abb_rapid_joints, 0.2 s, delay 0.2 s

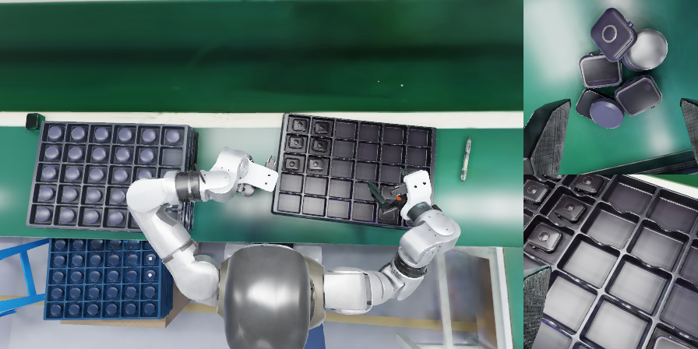R joints -2 -45 -48 -38 -3 82 84, 229 -275 161, 72 33 -61, 37 -93 -6, 82. L joints -103 56 -80 -30 -29 65 -71, 229 71 131, -2 -6 -100, -95 30 0, 60. Camera 141 -2 838, 13 5 -99, 2 -100 -4
T_ROB_R: MoveAbsJ [-2.1,-45.0,-47.6,-38.3,-3.5,82.1,83.7], vmax, fine, tool0;
T_ROB_R: g_MoveTo 82.2;
T_ROB_L: MoveAbsJ [-103.2,55.6,-80.1,-29.8,-28.5,64.6,-70.9], vmax, fine, tool0;
T_ROB_L: g_MoveTo 60.4;

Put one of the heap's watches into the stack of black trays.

T_ROB_L: MoveAbsJ [-99.7,63.1,-87.5,-23.0,-14.4,26.4,-75.8], vmax, fine, tool0;
T_ROB_L: g_MoveTo 55.0;
